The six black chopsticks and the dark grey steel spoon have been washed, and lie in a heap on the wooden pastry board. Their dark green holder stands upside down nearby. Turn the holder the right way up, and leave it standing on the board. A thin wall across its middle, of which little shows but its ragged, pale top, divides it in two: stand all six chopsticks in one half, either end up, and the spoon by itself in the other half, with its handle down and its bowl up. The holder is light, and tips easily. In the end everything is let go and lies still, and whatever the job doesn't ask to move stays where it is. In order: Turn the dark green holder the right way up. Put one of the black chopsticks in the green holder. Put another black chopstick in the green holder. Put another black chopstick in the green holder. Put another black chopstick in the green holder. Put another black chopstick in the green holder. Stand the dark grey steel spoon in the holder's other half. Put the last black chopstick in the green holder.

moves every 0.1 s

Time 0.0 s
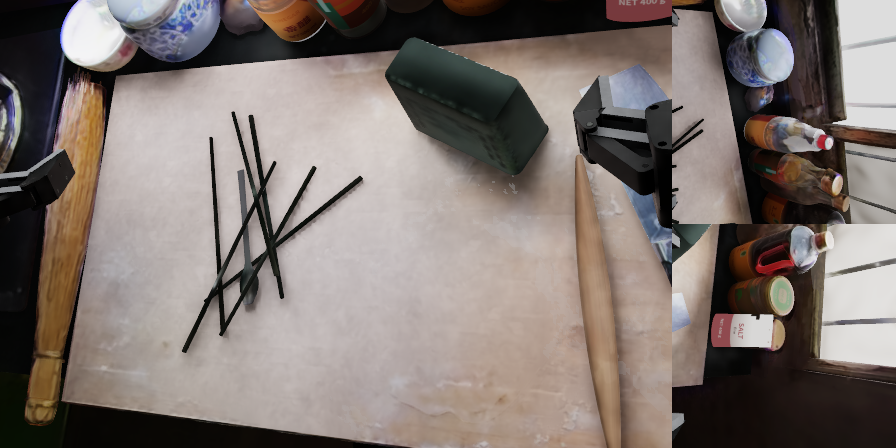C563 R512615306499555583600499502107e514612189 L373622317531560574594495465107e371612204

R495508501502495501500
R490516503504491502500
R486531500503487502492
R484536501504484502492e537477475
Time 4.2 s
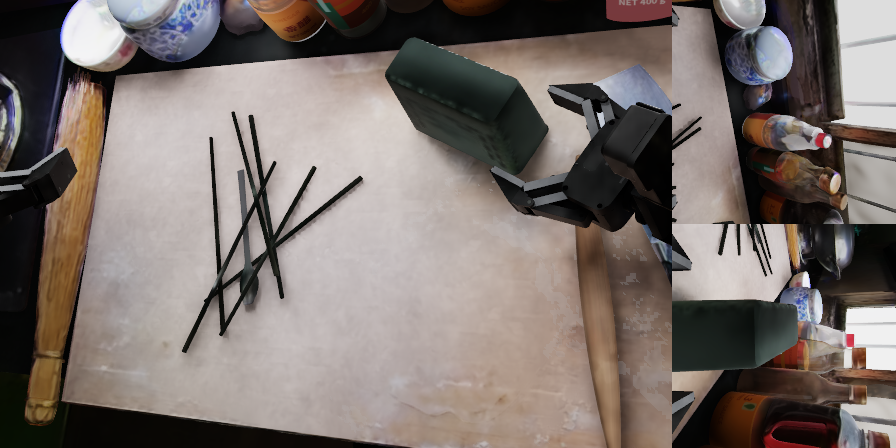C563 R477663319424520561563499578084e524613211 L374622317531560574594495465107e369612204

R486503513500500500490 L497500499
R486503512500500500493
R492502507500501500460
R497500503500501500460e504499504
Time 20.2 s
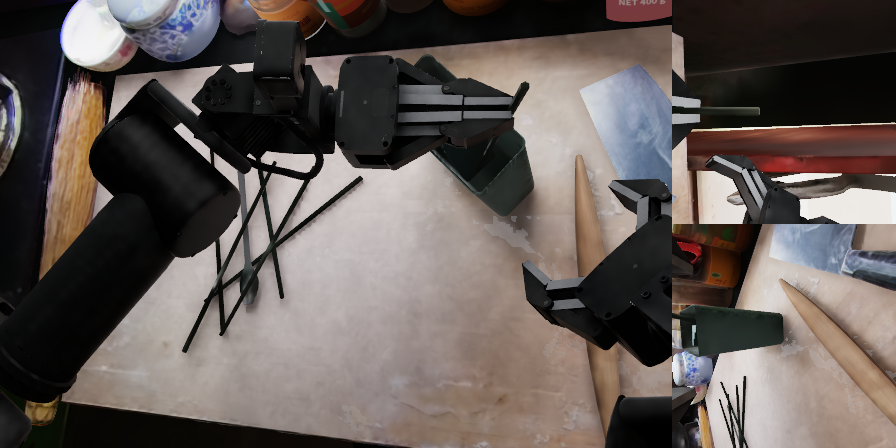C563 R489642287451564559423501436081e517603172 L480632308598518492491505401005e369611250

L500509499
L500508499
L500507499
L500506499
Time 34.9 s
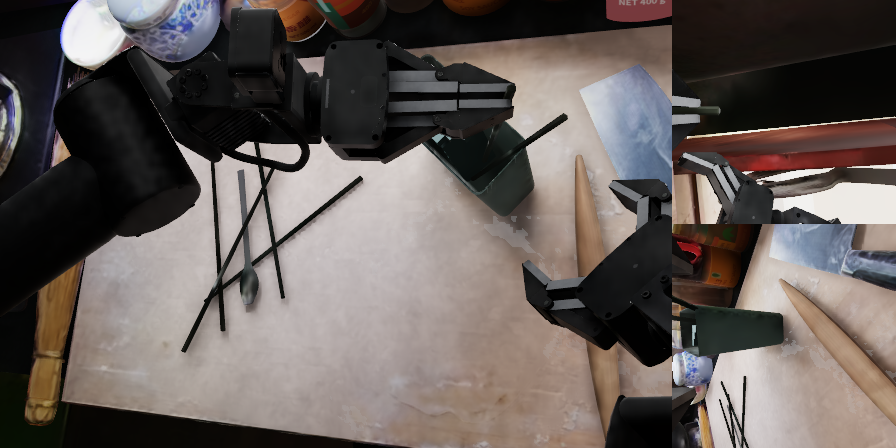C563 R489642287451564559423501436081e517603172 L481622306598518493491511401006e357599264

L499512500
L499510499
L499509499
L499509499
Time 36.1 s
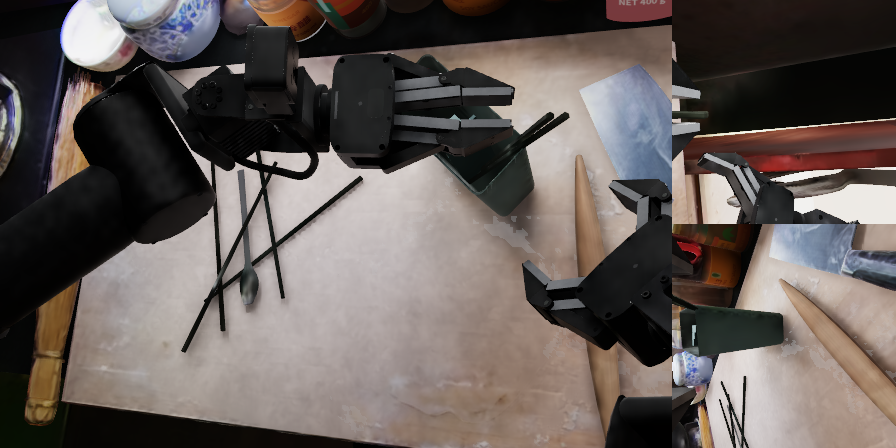C563 R489642287451564559423501436081e517603172 L481628307598518493491510401019e358601262

L500502499
hold
L487498499
L474495500501500501500
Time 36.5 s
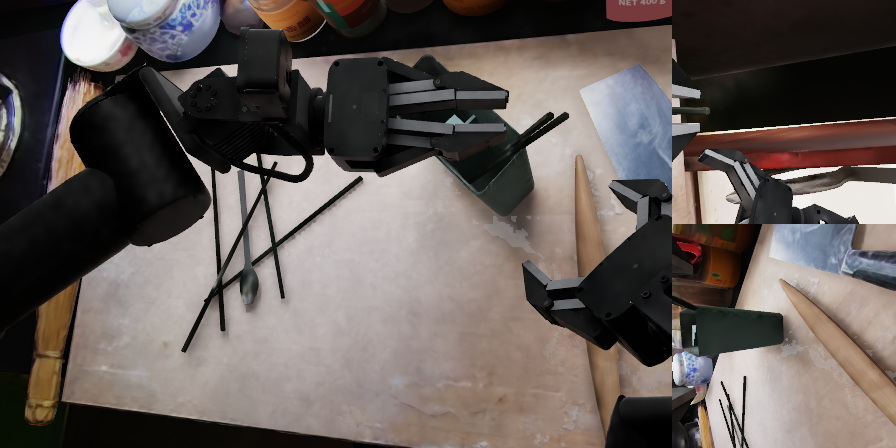C563 R489642287451564559423501436081e517603172 L478628306598518493491510401019e356600262

L464497500501503503500
L462499497501506505500
L464501498501506506500
L465503495502509508500
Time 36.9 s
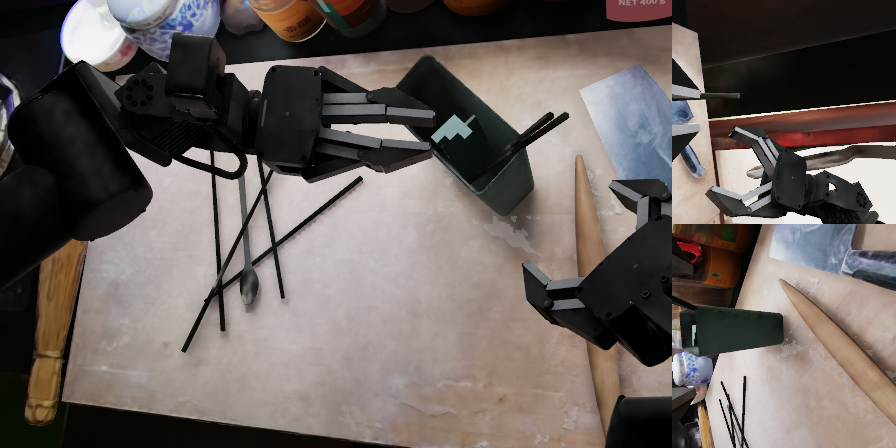C563 R489642287451564559423501436081e517603172 L463628304595525484481509402019e347595261

L465506491503512510500e485488500
L477505496503508507500e492493500
L478505496503508506500
L471509489503513509500
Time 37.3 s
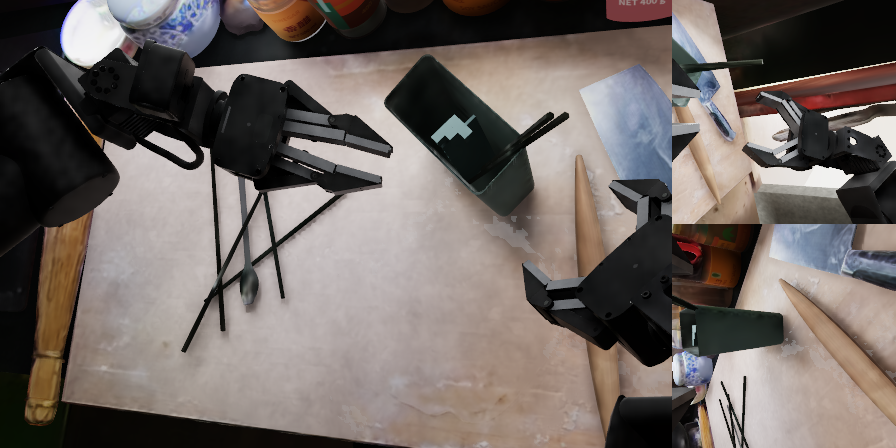C563 R489642287451564559423501436081e517603172 L453631299588536470464510407019e343591261

L478506497503508507500
L478505497504508506500
L470508490504512509500
L477506496503507507500
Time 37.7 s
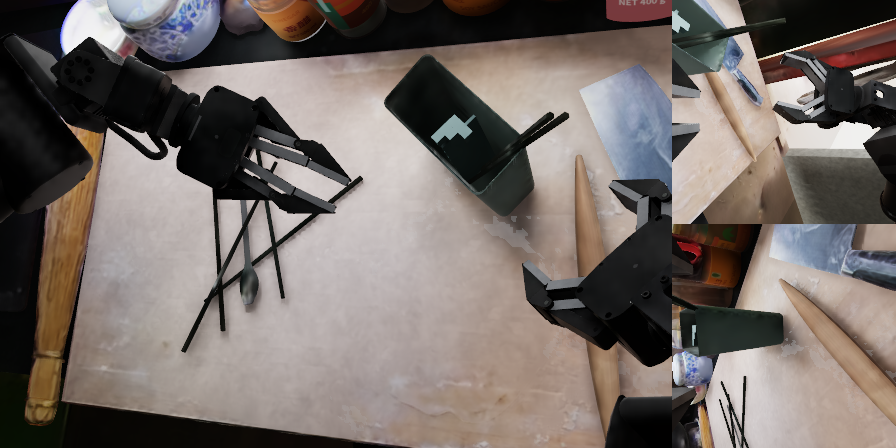C563 R489642287451564559423501436081e517603172 L443633296580545460451509413019e340587263

L478505496504508506500
L471508489506513508500
L478506495504508506500
L478506495504508506500e496497498
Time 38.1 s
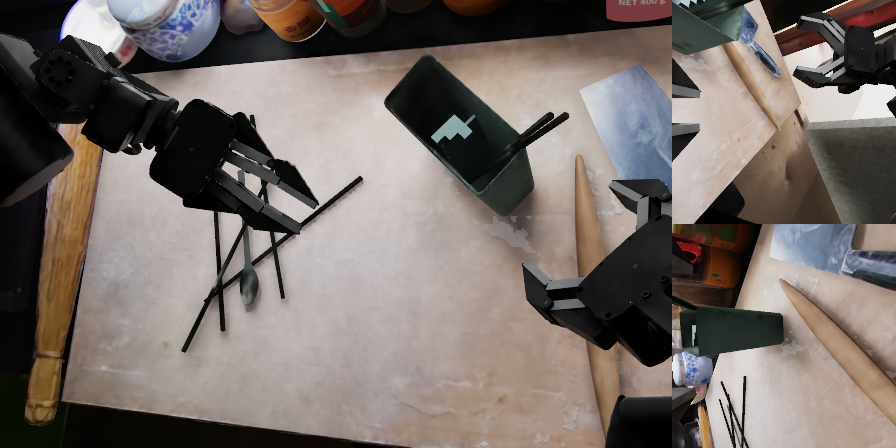C563 R489642287451564559423501436081e517603172 L433636293568555452438509422019e338584263

L471510491506513508500e496497498
L480506495504508505500
L480507495505508505500
L471510491507512507500
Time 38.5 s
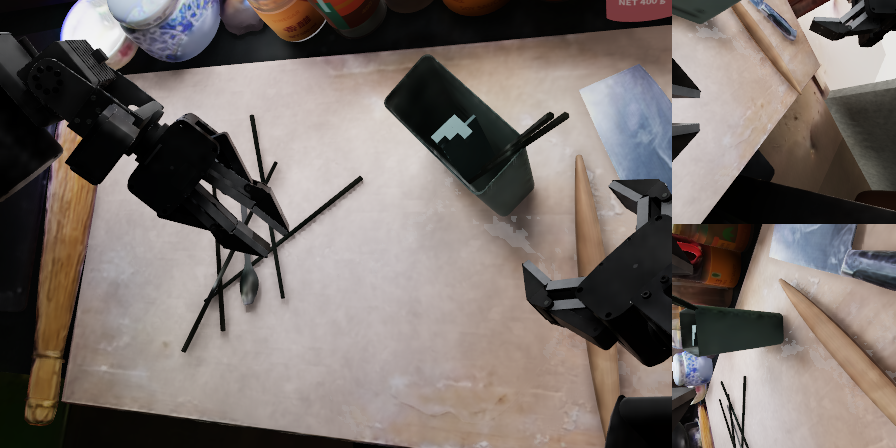C563 R489642287451564559423501436081e517603172 L425639290557563448428509432019e337583263

L467512490508514508500
L467513490509515508500
L468513490510515507500
L468513490510515506500
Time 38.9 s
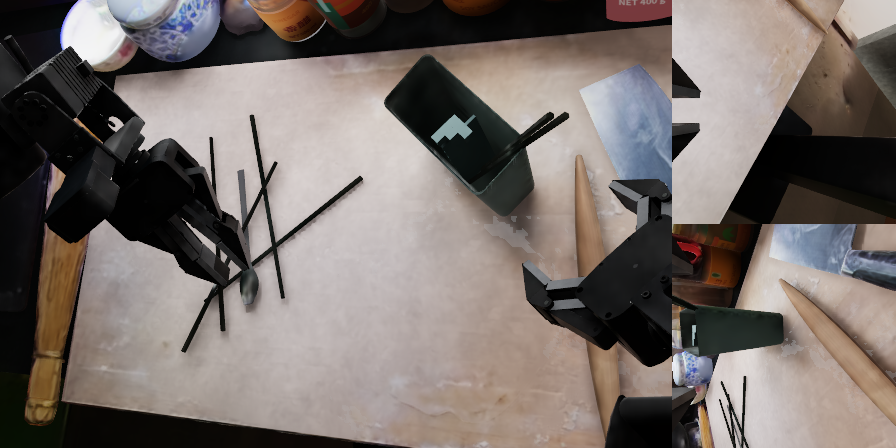C563 R489642287451564559423501436081e517603172 L410646285536577447412508453019e333580262

L469514490509515506500
L470514491510514506500
L471515491510514505500
L471515490510515504500
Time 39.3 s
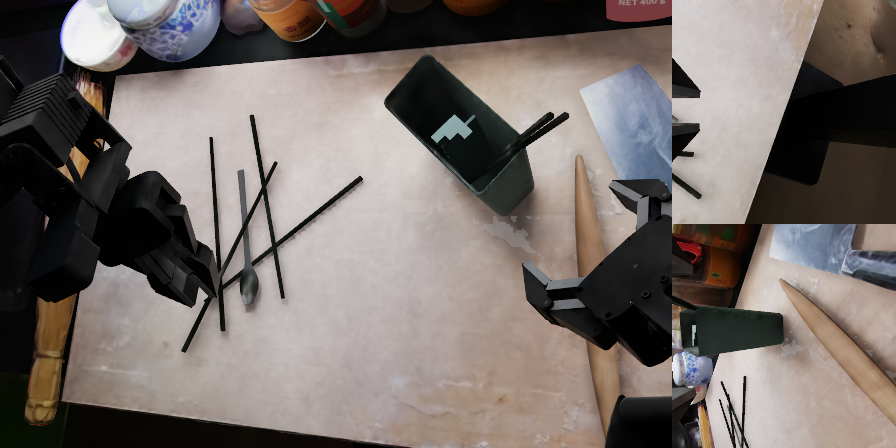C563 R489642287451564559423501436081e517603172 L398652282518586453404506474019e330577260

L471517489510515504500
L471516489510514503500
L473516489510514502500
L473516489510515502500
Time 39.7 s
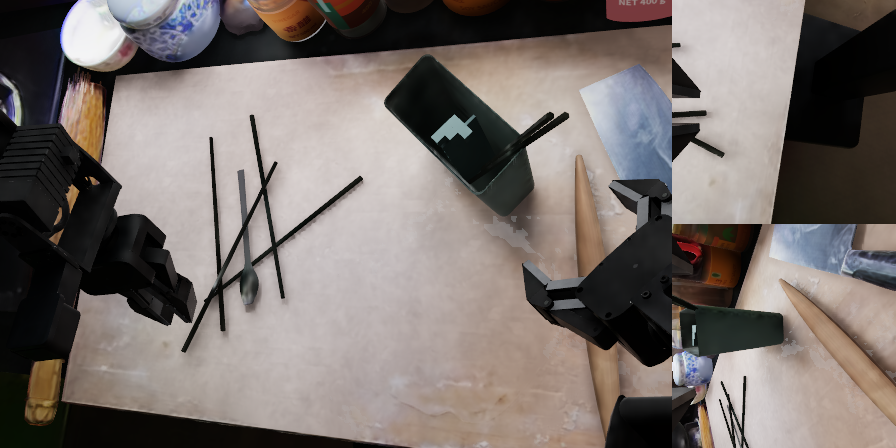C563 R489642287451564559423501436081e517603172 L387659278506594465400505497019e327575256

L479516491510515501500
L483515493511515501500
L490514495511515500500
L494513496510514499500
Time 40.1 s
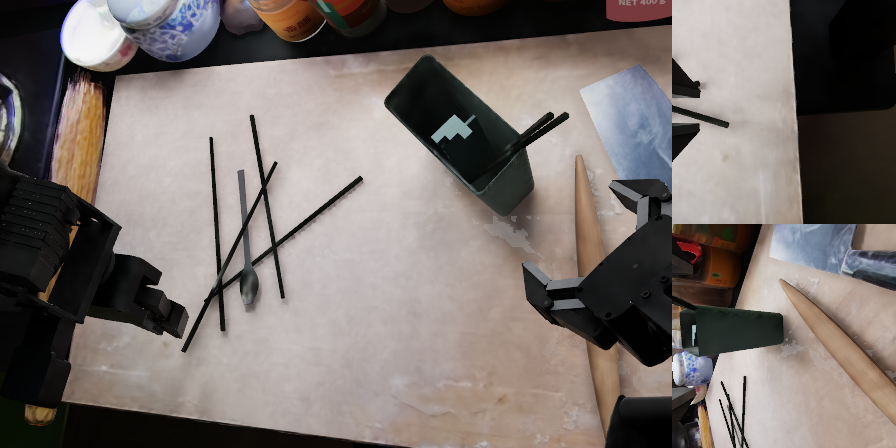C563 R489642287451564559423501436081e517603172 L381666277499598481402503519019e325573253

L497507497505508499500
L499506498505508499500
L499508501507509499500
L500508498506509499500
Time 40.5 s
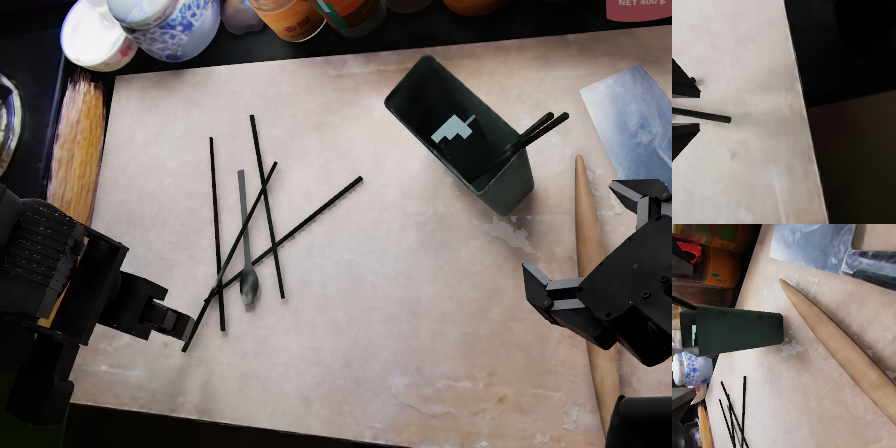C563 R489642287451564559423501436081e517603172 L380669277499600490405502532019e324573252

L499504498503505499500
L500503498502504499500
L499504500504505499500e499502494
L500505499504506499500e499502493
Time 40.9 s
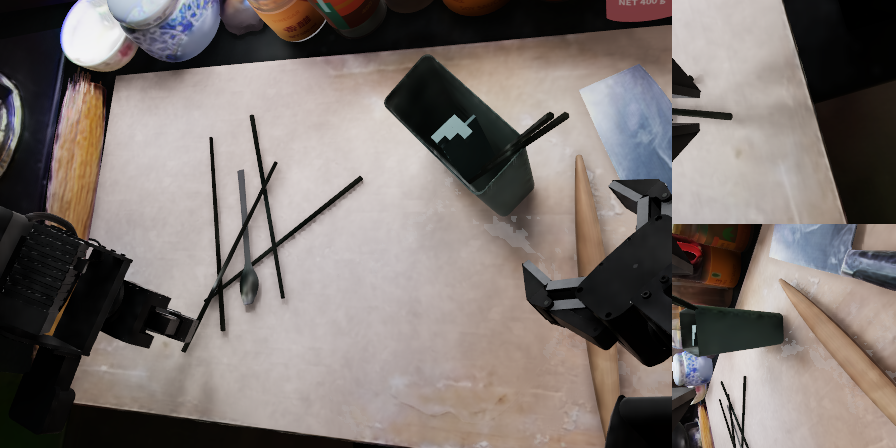C563 R489642287451564559423501436081e517603172 L380670277499600495408501538019e324573250

L500505497503505499500
L500505498503505499500
L499504499503504499500
L499501499
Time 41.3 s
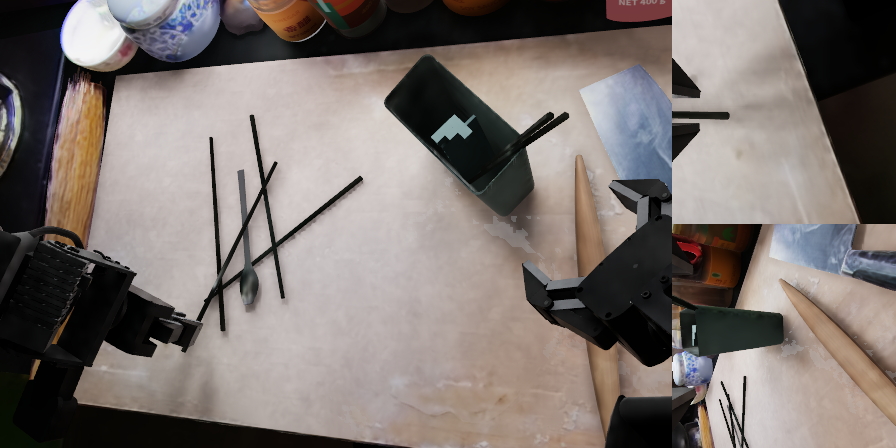C563 R489642287451564559423501436081e517603172 L381673277501600500411501545019e323574249

hold
hold
hold
L498500499500501500500
L496501499500502500500
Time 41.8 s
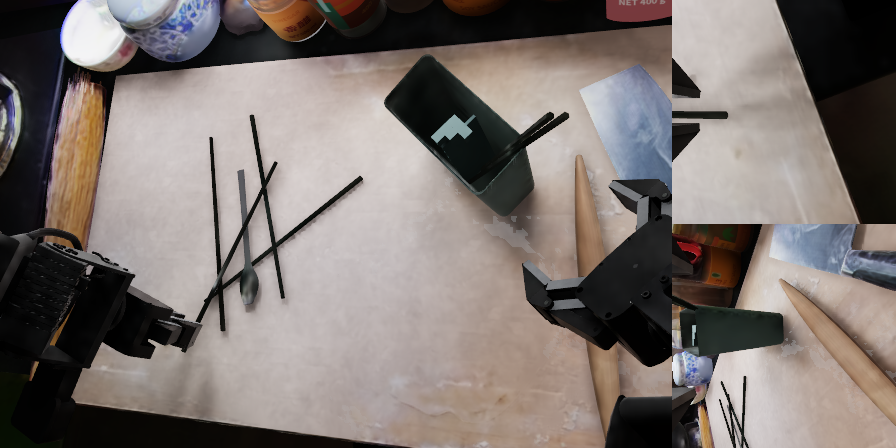C563 R489642287451564559423501436081e517603172 L380673277501600500411501546019e323573249

L496501499
hold
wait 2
L500501500
L500501500499500499500
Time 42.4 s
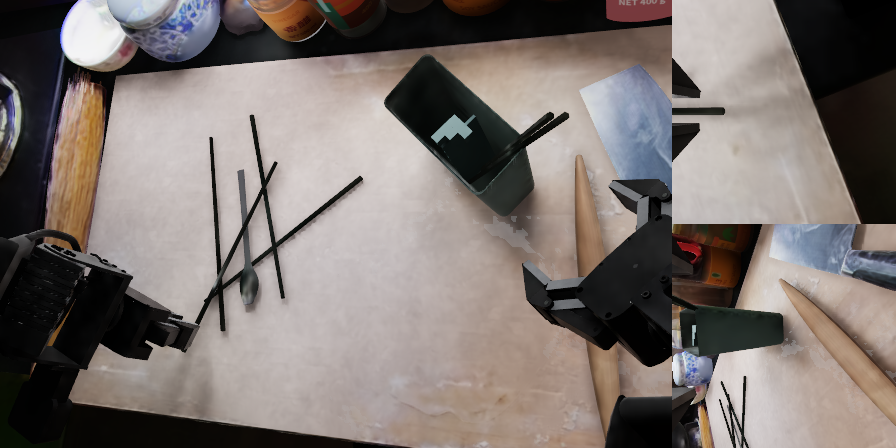C563 R489642287451564559423501436081e517603172 L380673276501600499411501546019e323573248

hold
hold
hold
hold
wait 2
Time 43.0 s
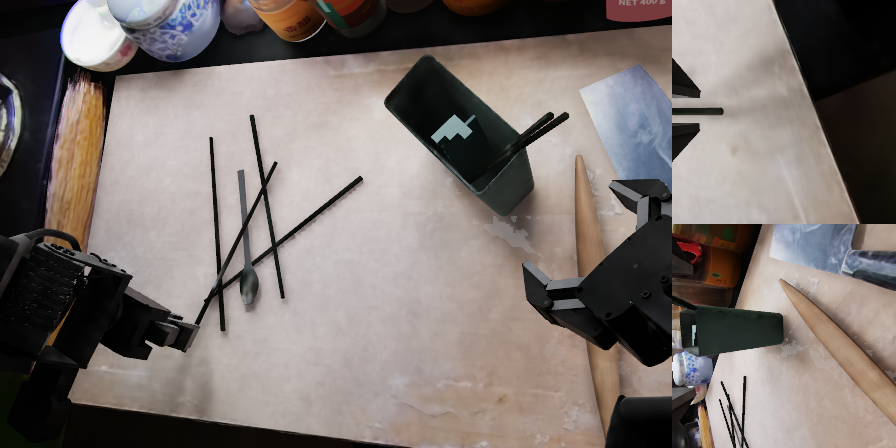C563 R489642287451564559423501436081e517603172 L379673276501600499411502546019e323573249

hold
hold
L501500501
L501499502501500500500
L501499502
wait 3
L500500499500501501500
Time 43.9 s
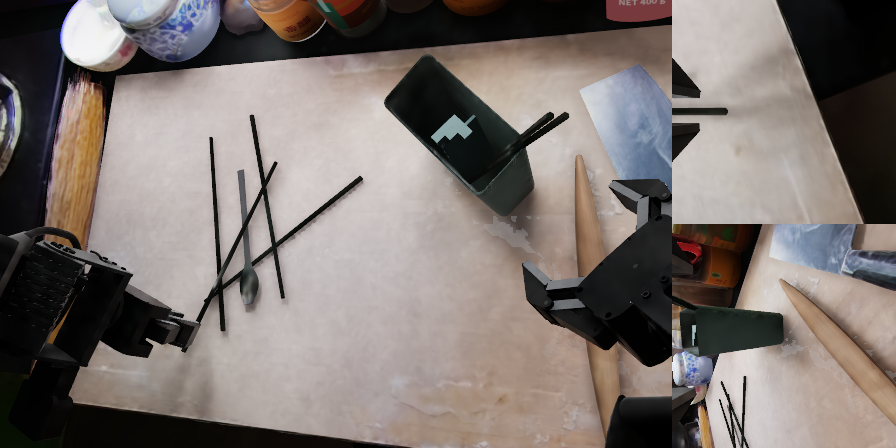C563 R489642287451564559423501436081e517603172 L379673277501600500411501546019e323573249

L499500498
L501500498
L501500498
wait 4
L500509500499498500500
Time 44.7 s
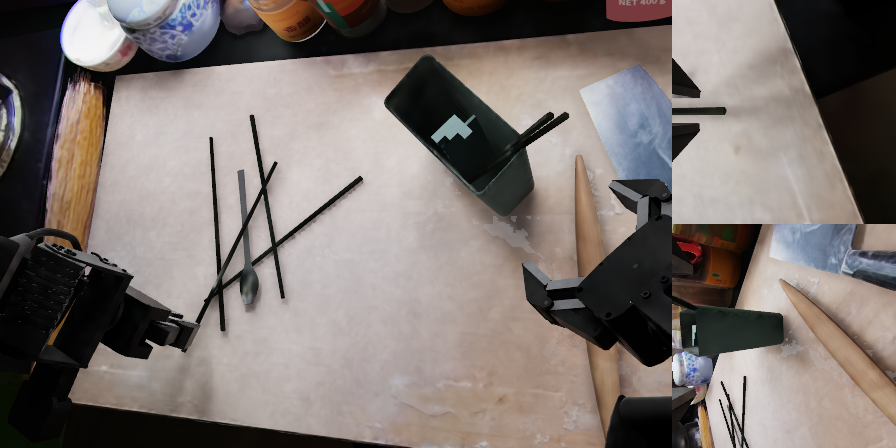C563 R489642287451564559423501436081e517603172 L379673277501600500412501547019e323573249

L500517502499497500500
L501518501
L501514499
L501509499500500500480
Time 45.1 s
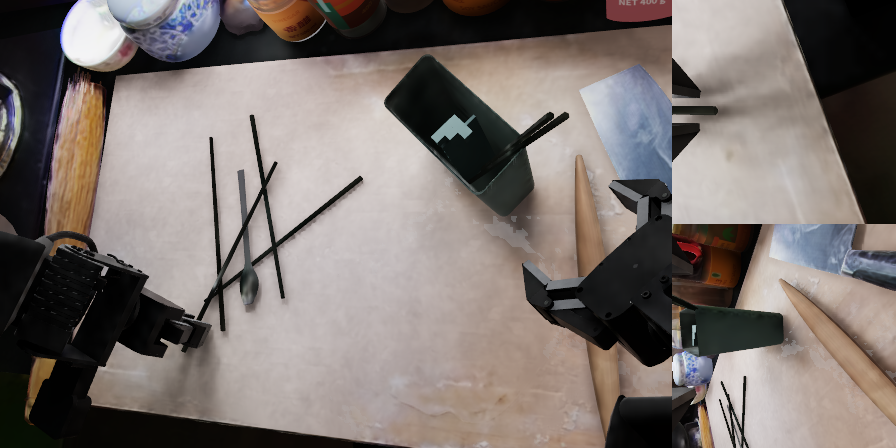C563 R489642287451564559423501436081e517603172 L380679277501600499411501545015e325576249

L500504499500500500480
L500493500499500500490
L500484500499500500495
L503471505499497501495
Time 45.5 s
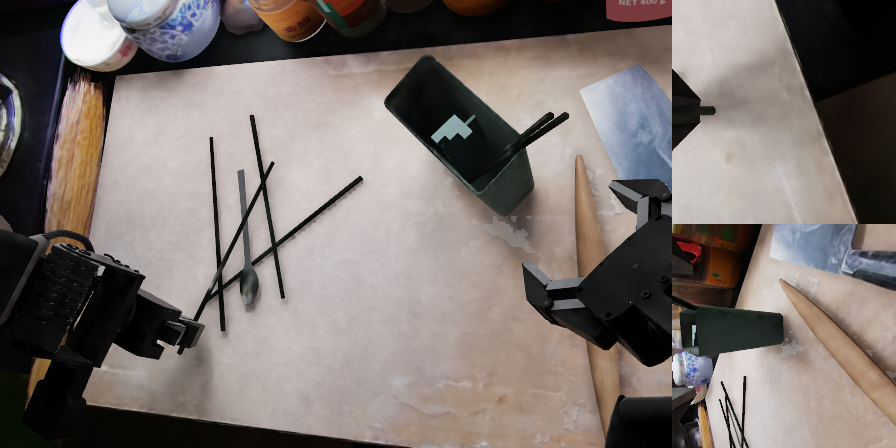C563 R489642287451564559423501436081e517603172 L380675276500600497410502544006e325576250

L506462506498495502495
L515464512496490503495
L521470514493486504495
L527475516491484503495
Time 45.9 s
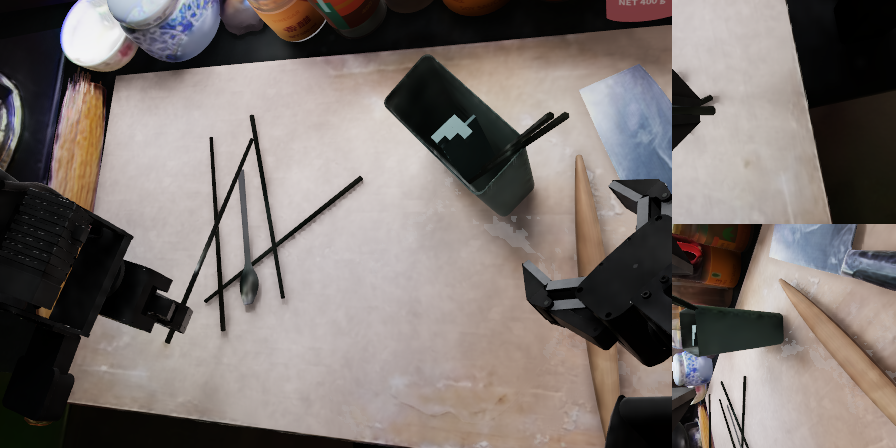C563 R489642287451564559423501436081e517603172 L386661278496599487404500528006e326576254

L526476516491484502495
L526477515491484502495
L526477514491484502495
L527477514491485500495
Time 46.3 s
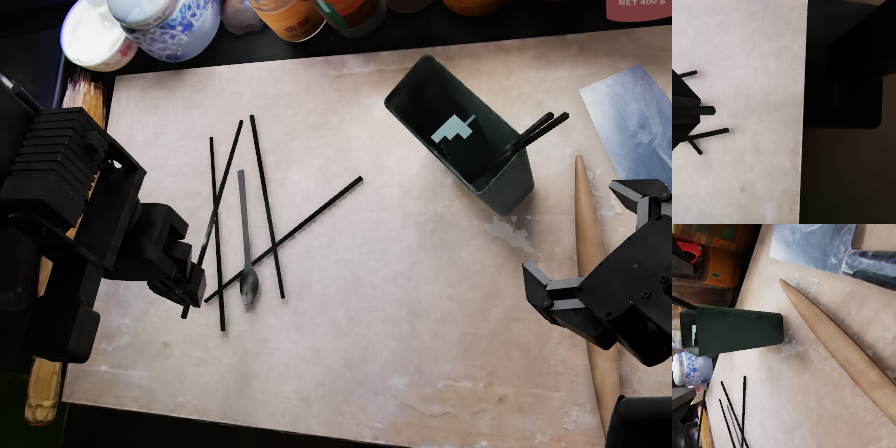C563 R489642287451564559423501436081e517603172 L397652283498596471400499505006e332580260

L526477514491485500495
L525476514491484500495
L526476514491484499495
L526476514491484498495e508492517
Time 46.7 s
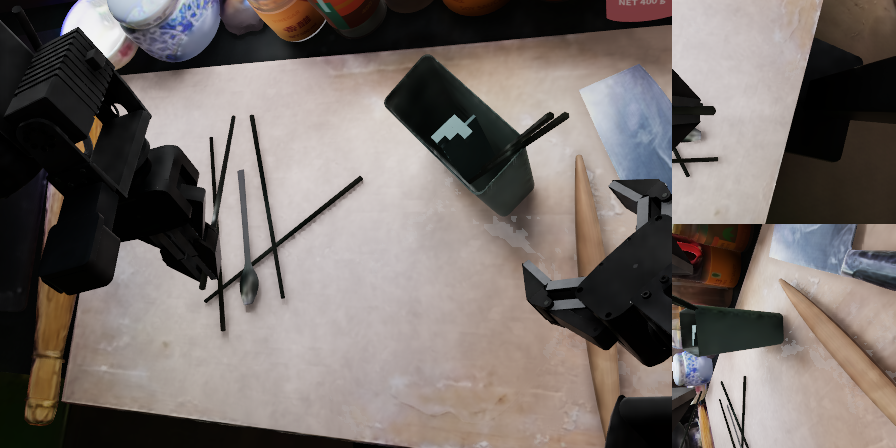C563 R489642287451564559423501436081e517603172 L407642286507590457402499481006e337581265

L526476514490484497495e506489518
L524476515491484498495
L525476515492484497495
L526475513492484496495
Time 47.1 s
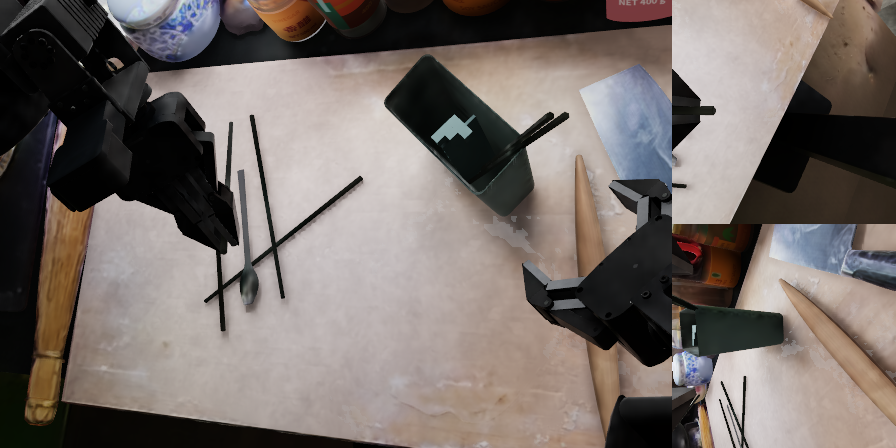C563 R489642287451564559423501436081e517603172 L416634290520583448408498462006e339579270

L527475514491483495495e504492510
L527475513492484494495e503491510
L524476514492484495495
L525475513492484494495
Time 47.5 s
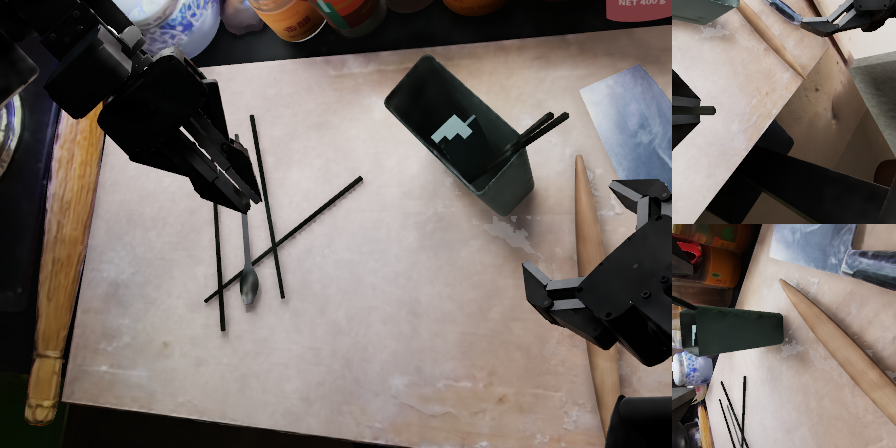C563 R489642287451564559423501436081e517603172 L428622295541572445422497438006e340577273

L526475513493484493495
L526475512494484492495
L526476511493485492495
L526476511493485492495
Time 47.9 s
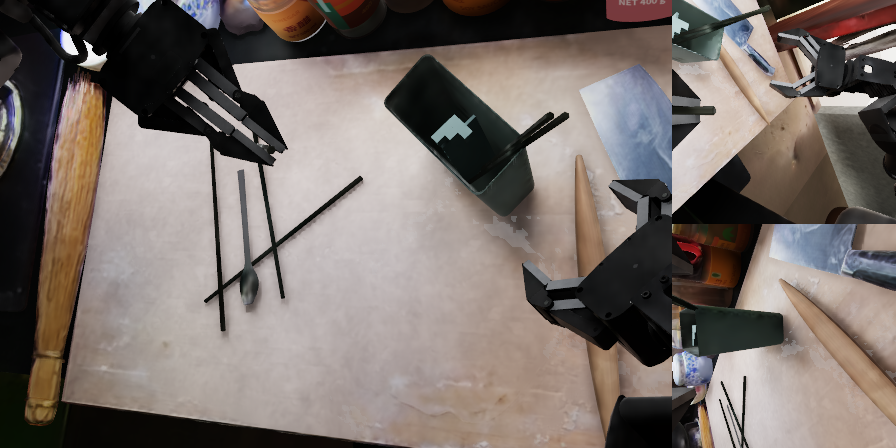C563 R489642287451564559423501436081e517603172 L439612300561561450438497422006e341577273

L526476511494484491495
L525476511495484491495
L525476510495484491495
L526475510496484490495
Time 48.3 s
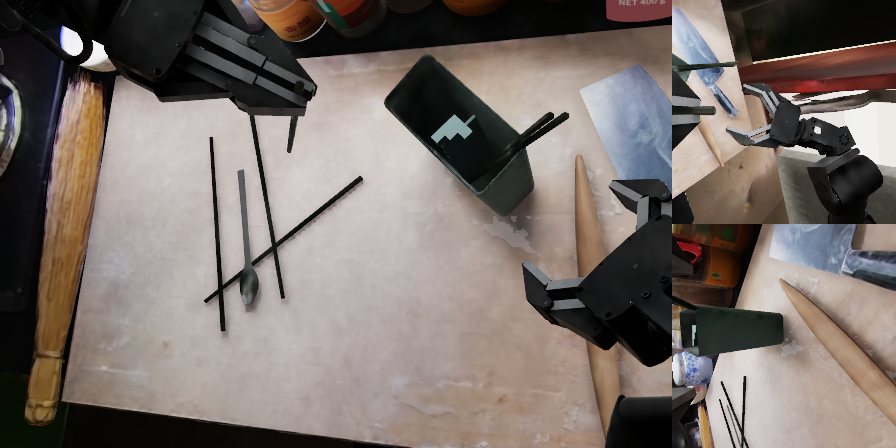C563 R489642287451564559423501436081e517603172 L450602305579548463459498409006e341579272

L525476510496484490495
L525476510496485490495
L525476510497485489495
L525476510498485489495
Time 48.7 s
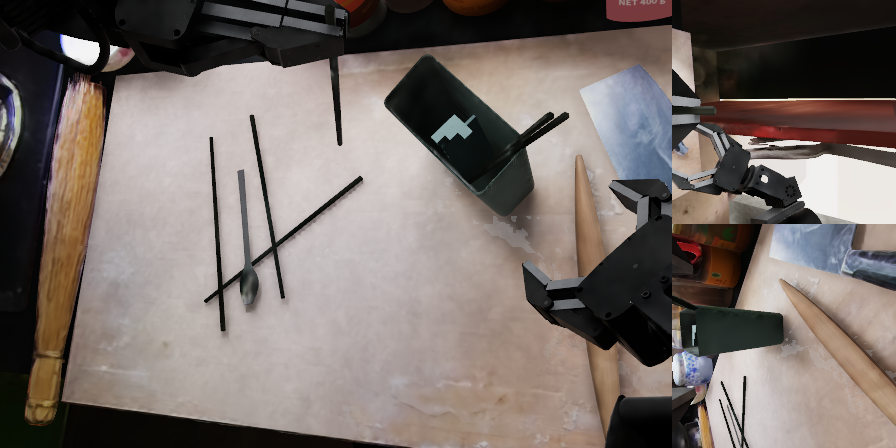C563 R489642287451564559423501436081e517603172 L461592310592534481481498402006e343583270

L524477510498484489495
L515486505499491493495e509515494
L505496499e506509497
hold
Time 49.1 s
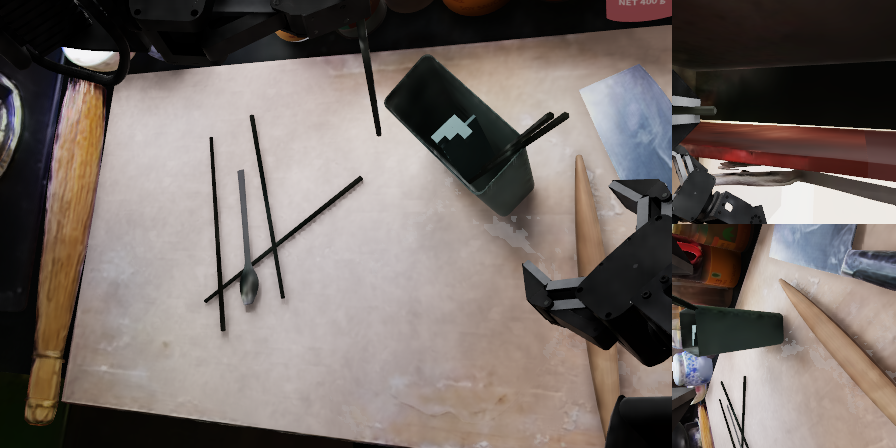C563 R489642287451564559423501436081e517603172 L466588312596526491491497400006e346588269

hold
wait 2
L512499498
L524498495
L533496493
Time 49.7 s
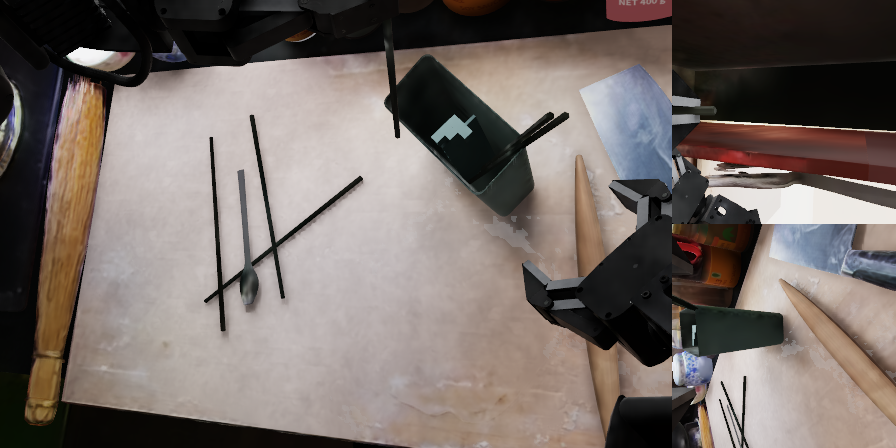C563 R489642287451564559423501436081e517603172 L472588310596526491492497400006e350589271

L536495493500501501495
L533496495
L529505496
L528518497e524514499
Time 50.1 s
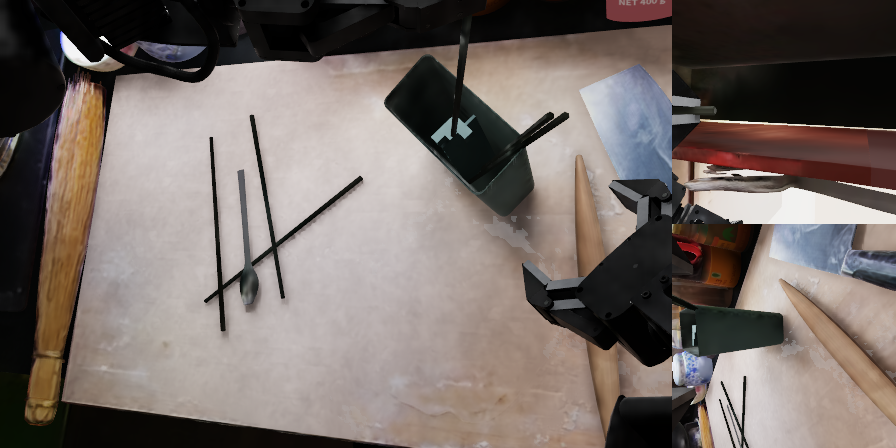C563 R489642287451564559423501436081e517603172 L484589309596527491491498400006e359592274

L518516496e517512497
L506521496
L497531502
L495529501
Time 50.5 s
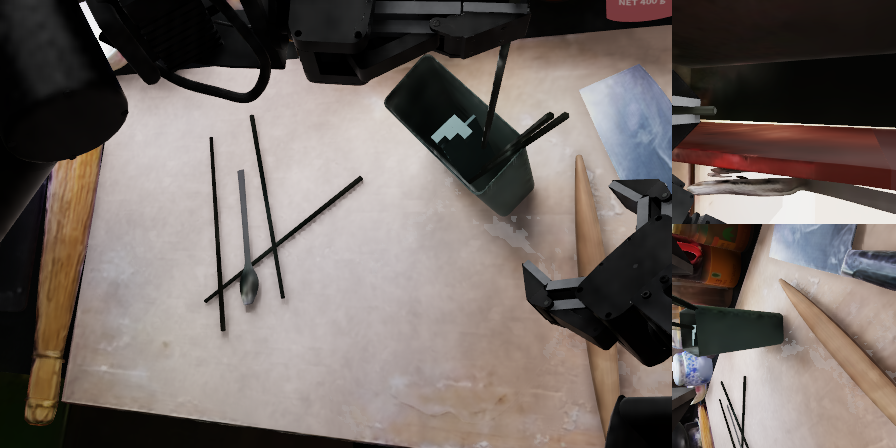C563 R489642287451564559423501436081e517603172 L487597308596527490491498400006e362596272

L494530501
L494533502
L495529501
L495526500
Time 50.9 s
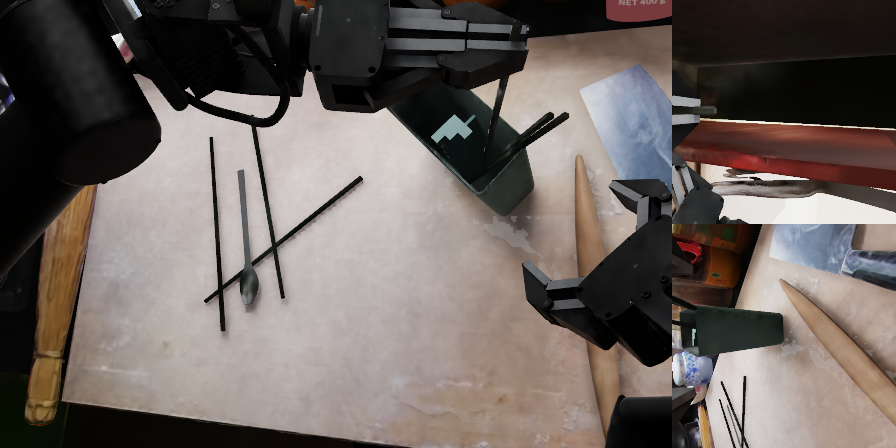C563 R489642287451564559423501436081e517603172 L486608308596527490491497400006e361598268

L495525501
L495523501e501508490
L496519501e502507491
L498515501
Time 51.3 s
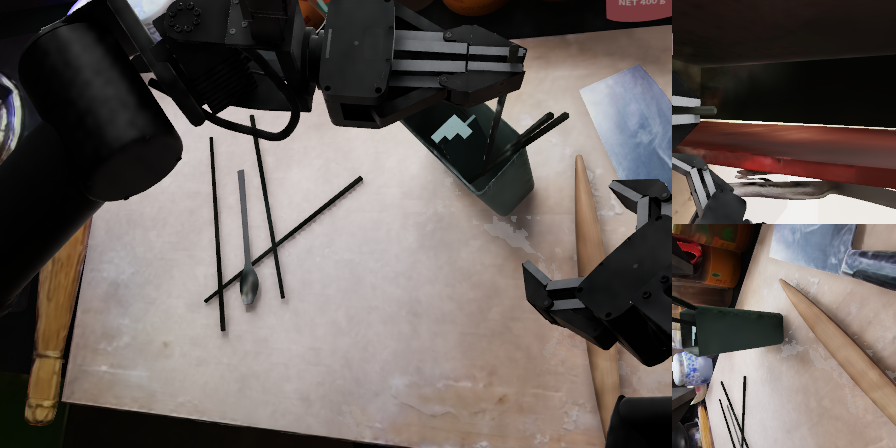C563 R489642287451564559423501436081e517603172 L484615308596527490491497400006e361600265

L498516501
L499512500
L499510500
L499508500
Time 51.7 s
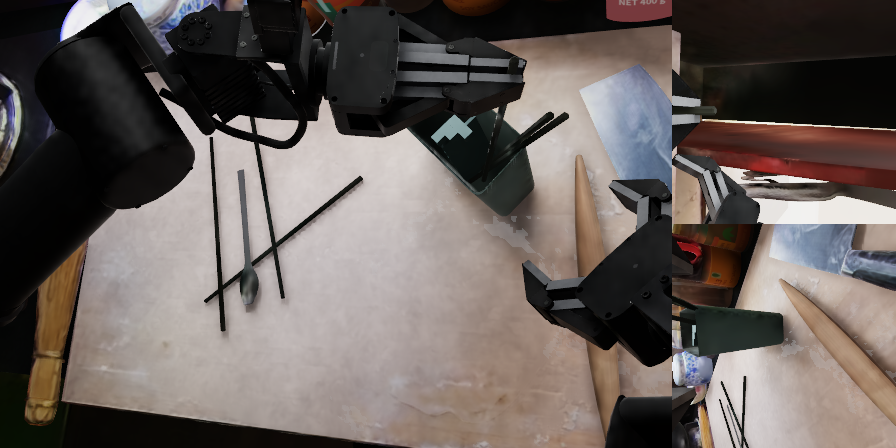C563 R489642287451564559423501436081e517603172 L484620309596527490491497400006e362601264

L499508500
L499507500
L499507500
L499506500
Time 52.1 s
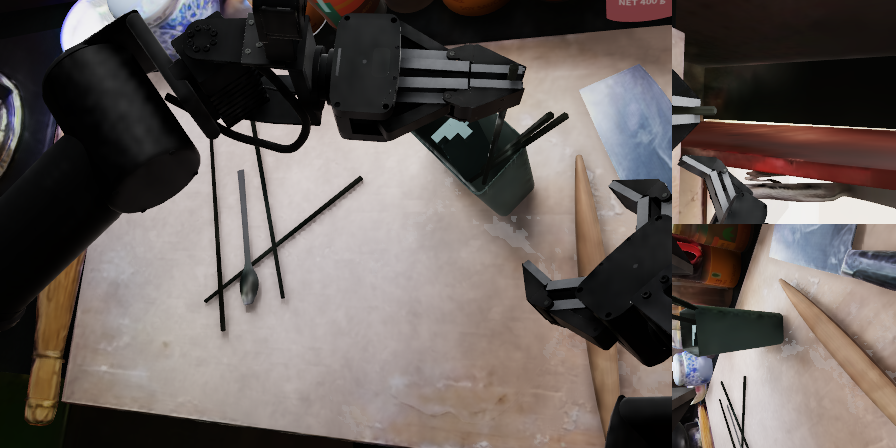C563 R489642287451564559423501436081e517603172 L483622309596527490491497400006e362602263

L499505500
L500504500500500500515
L500503500500500500515
L500502500500500500512
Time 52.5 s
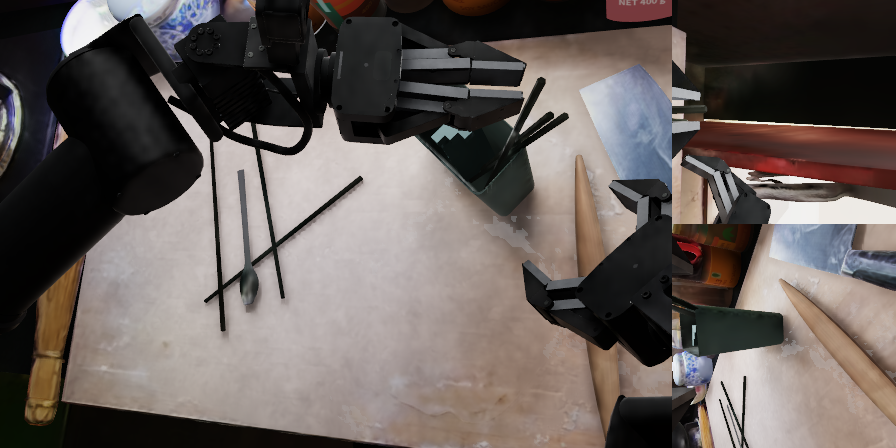C563 R489642287451564559423501436082e517603172 L483623309596527490491497400016e362602263

hold
hold
hold
hold
L486498501
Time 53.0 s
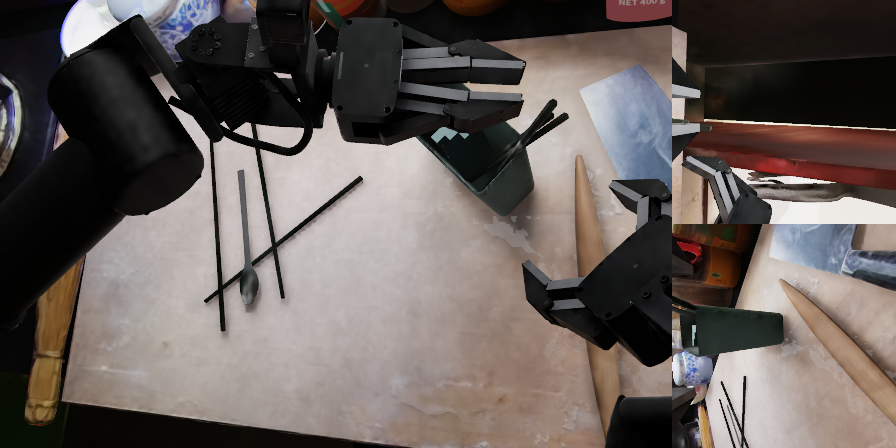C563 R489642287451564559423501436082e517603172 L483623309596527490491497400020e362602263

L473495503
L463497504500502503500
L462500501501505505500
L462501501502506506500
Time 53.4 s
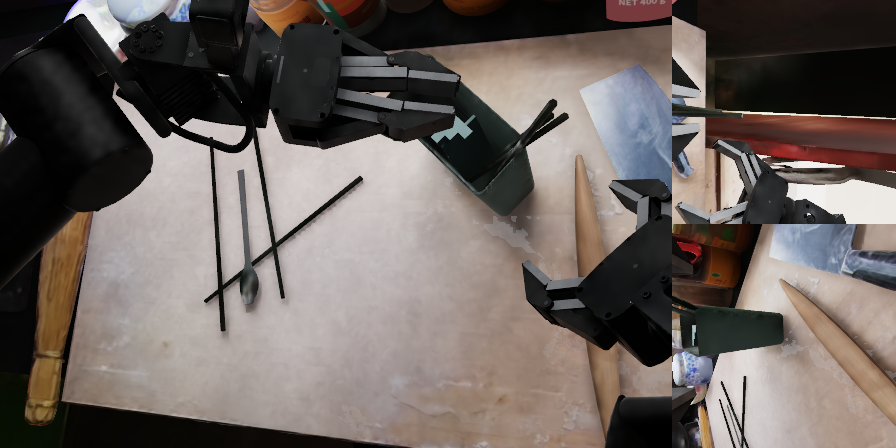C563 R489642287451564559423501436082e517603172 L469623308594531485485496401020e353598262

L463505499503508508500
L463508497503511510500
L473507499502509508500
L473507501503508509500e493492502
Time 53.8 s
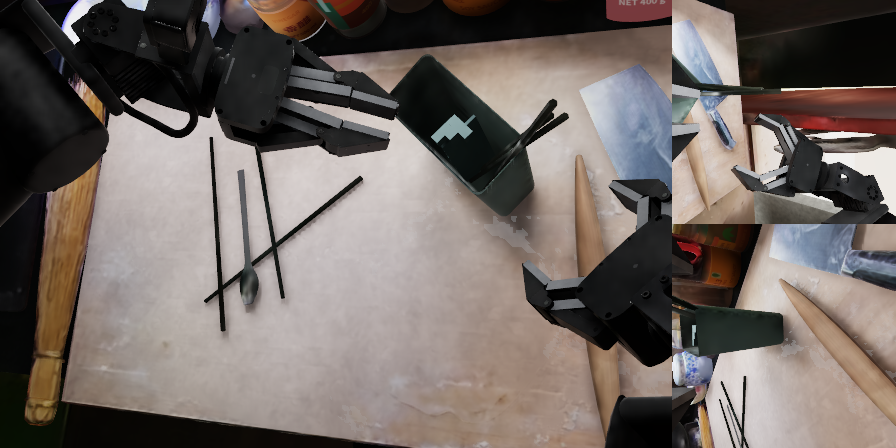C563 R489642287451564559423501436082e517603172 L457625307588541474473497404020e347592264

L468510497504511510500e491491502
L475506499504507507500
L474508499504508508500
L468510495505512509500
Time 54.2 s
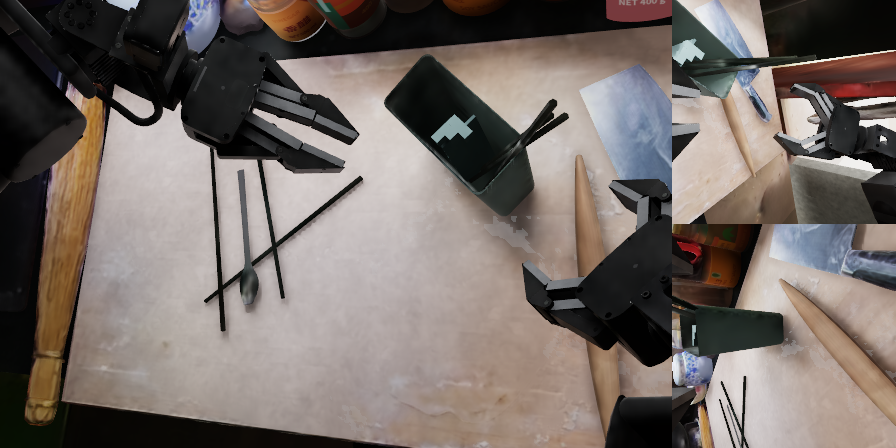C563 R489642287451564559423501436082e517603172 L446629304577552464460497408020e344589265

L474507500504508507500
L474508499505508508500
L469511496506511509500
L476508499504508507500
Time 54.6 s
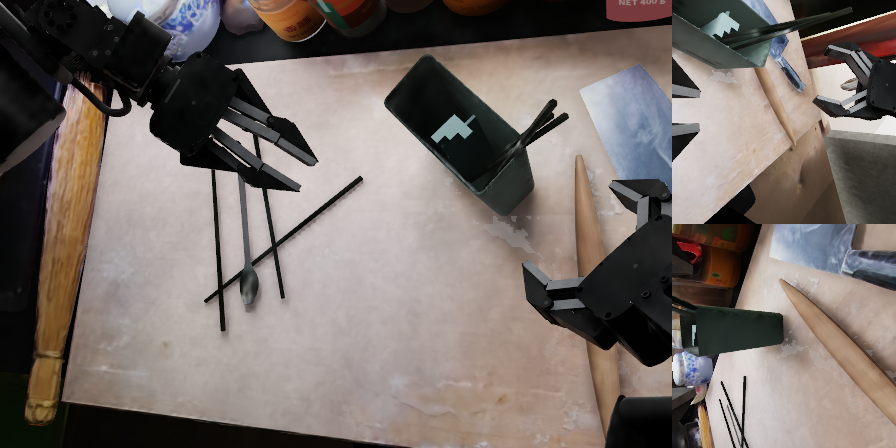C563 R489642287451564559423501436082e517603172 L433634302563565457446498416020e341585266

L475509500505508507500
L470512497508512508500
L477509499505508506500e496498497
L477509498505508506500e496499497
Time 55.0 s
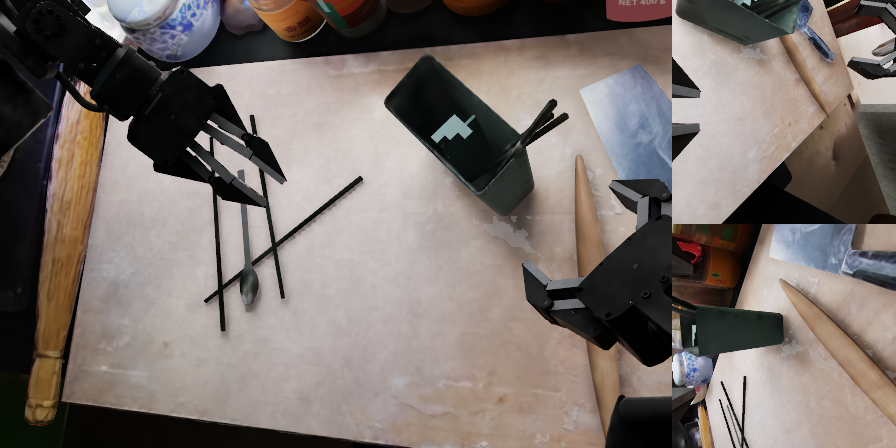C563 R489642287451564559423501436082e517603172 L423638301550574455434499424020e339583265

L472514496508511508500
L479511497505508506500
L479510498506508505500
L472514498509512507500
